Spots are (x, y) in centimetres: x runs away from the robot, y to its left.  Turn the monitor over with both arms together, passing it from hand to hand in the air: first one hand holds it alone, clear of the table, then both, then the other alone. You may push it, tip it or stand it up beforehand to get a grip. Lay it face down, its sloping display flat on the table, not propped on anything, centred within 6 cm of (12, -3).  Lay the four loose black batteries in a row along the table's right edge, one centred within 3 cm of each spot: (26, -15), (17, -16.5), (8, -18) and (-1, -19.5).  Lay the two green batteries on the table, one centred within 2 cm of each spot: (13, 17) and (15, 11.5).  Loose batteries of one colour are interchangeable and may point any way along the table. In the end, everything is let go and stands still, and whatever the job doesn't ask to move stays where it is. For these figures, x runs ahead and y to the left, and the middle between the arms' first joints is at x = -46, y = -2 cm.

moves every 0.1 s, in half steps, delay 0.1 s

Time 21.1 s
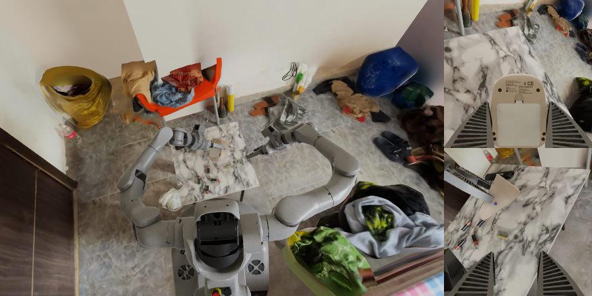C561 R536823421442581508559536572074e610724342 L487831434549583527586458470098e396744349

R545508537520490473500 L506516532512502529490
R536506529513494481500 L504514522509502521490
R532506524514492479500 L507516513509502521490
R532508522516492477500 L501518510508502525490
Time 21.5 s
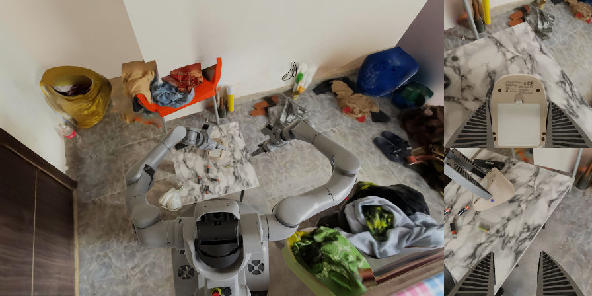C561 R543824427454588513558518580074e610722343 L487836439533589531592478467098e404742356

R525504520514492479500 L508514507507502521490
R521502514509496487500 L505504508505502512490
R517502513507498490500e502506496 L502506506503502510490e513486513
R519504511507498490500 L498508506503500510490e513484513
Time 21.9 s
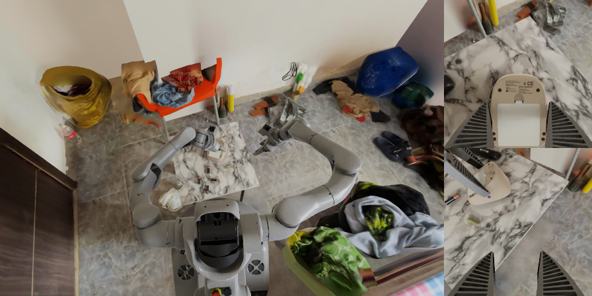C561 R546824430463591518555506584074e610721343 L487840439521592534593491465098e409742358

R520510505507498488500 L501500508505500508490
R520506507507500490500 L504502506504500506490
R516504507504500494500 L506504502502500504490
R515502509 L500506506504500504490
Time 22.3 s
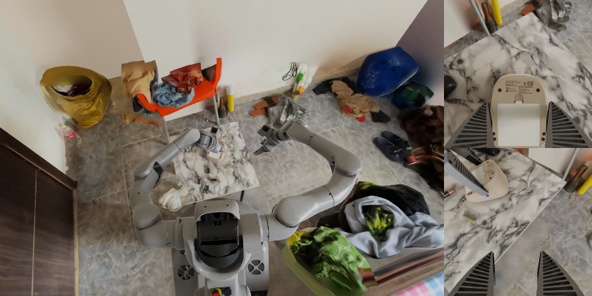C561 R547825430467592520553501585074e610722343 L487841439516592535593497465098e412741360

R513502509 L498504504
R513502509 L502504502502500504490e505488508
R512502507 L502502500e505486508
R512502507 L500494506
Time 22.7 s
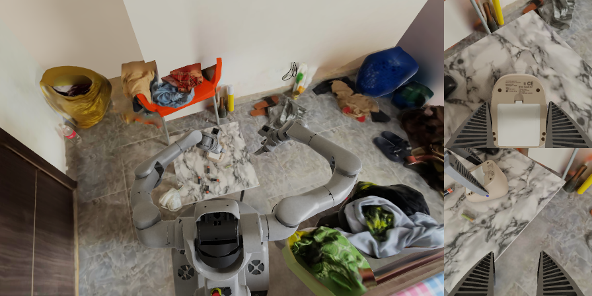C561 R547825430467592520553500585074e610722343 L487843439514592536593500464098e413740360

R512500507 L500496504
R512500507
R512502507
R512502507
R512502507
R512502507
R512502507
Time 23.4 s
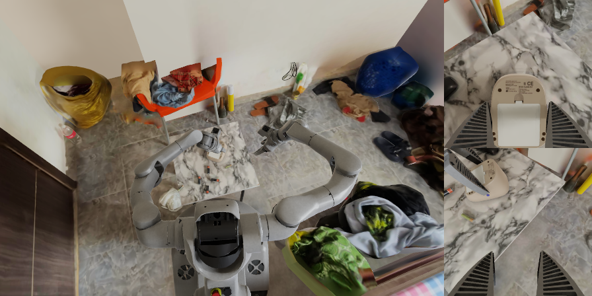C561 R547825430467592520553500585074e610722343 L487842440514592537593500464098e413739361

R508500507
R506500506
R504500504
R504500504
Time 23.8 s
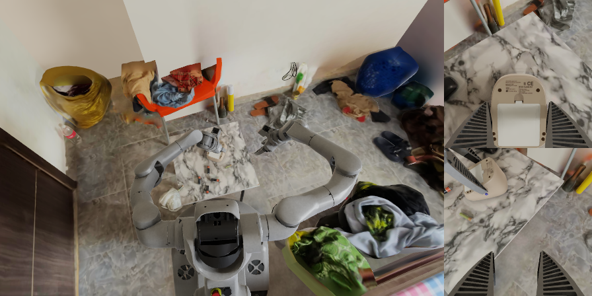C561 R548825431468592521553500585074e610722343 L487842440514592537593500465098e413739361

R504500502
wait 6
L500500500500500500519
L500500500500500500519
L500500500500500500517
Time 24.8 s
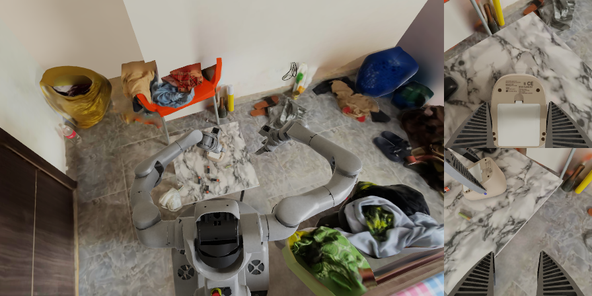C561 R549825431468592521554499584074e610722343 L487842440514592537594500465105e413739361

hold
hold
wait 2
L500496498
L500490498
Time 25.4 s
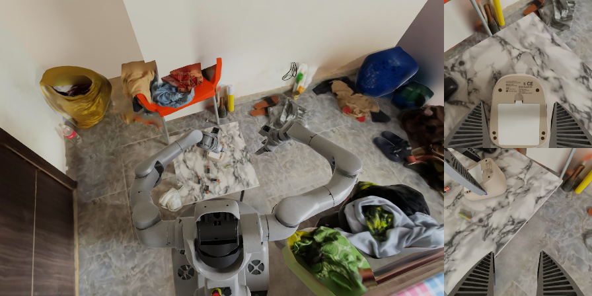C561 R549825431468592521553499584074e610722343 L487842440514592537594500465113e413739361

L500480498502494500500
L498474498504488500500
L499476490506484498500
L499474484506482496500e477434514
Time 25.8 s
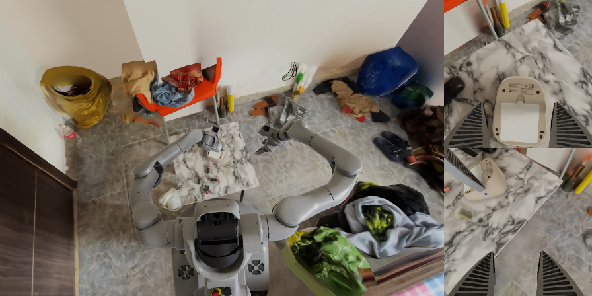C561 R549825431468592521553499584074e610722343 L486838440511591539596501471113e412738361

L491468485506480496460
L479444513514476497460
L484460499512476499460e508394523
L490464495512478497467e521406520
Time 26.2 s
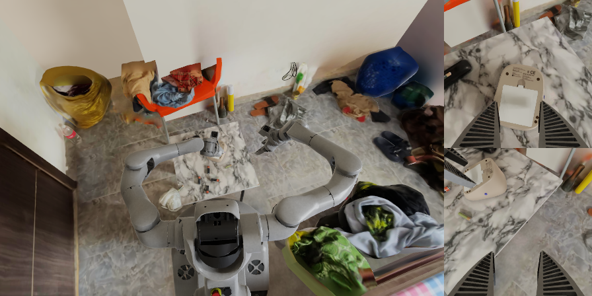C561 R549825431468592521553499584074e610722343 L484837432505590542599501485066e409724364

L498466498512484497476
L499480486508490497495
L494498471504494498500
L492504471e506476502
